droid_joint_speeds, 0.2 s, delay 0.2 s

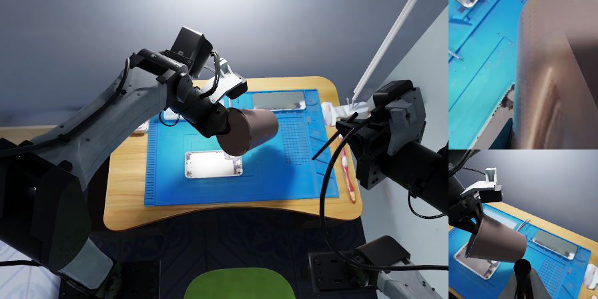R joints 19 37 57 -49 -11 -5, 203 -165 572, 76 47 -46, 52 -85 -1, 6. L joints -29 101 80 -53 27 16, 297 15 396, -1 -52 -85, -76 -55 35, 13. Camera -1 36 1003, 37 -3 -93, -5 -100 1

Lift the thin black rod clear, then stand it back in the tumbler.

[0.03, 0.00, 0.00, 0.01, 0.03, 0.02, 1.00, -0.07, 0.05, -0.08, 0.20, 0.04, 0.63, 1.00]
